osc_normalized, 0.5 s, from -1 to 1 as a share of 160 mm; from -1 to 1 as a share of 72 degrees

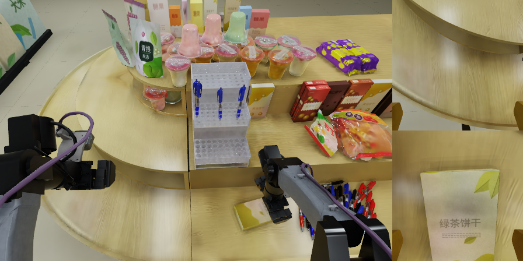R 281 -255 67, 4 -17 -99, -98 -19 -1, 92. L 284 264 306, 50 -4 -86, -5 -100 2, 93. Camera 2 0 777, 66 -2 -75, -4 -100 -1

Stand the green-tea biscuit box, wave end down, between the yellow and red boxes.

[-0.001, 0.002, -0.001, 0.001, -0.002, 0.000, -1.00, 0.000, -0.002, -0.003, 0.000, 0.000, 0.000, -1.00]
